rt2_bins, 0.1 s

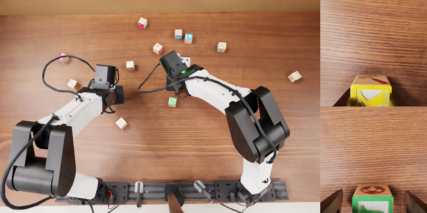R 406 -44 20, 40 -4 -92, -8 -100 1, 56. L 358 217 20, 40 4 -91, 9 -100 0, 29. Camera 64 30 787, 30 1 -95, -1 -100 -1

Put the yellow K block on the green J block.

0 126 128 138 129 126 128 104 128 129 131 128 127 129 217
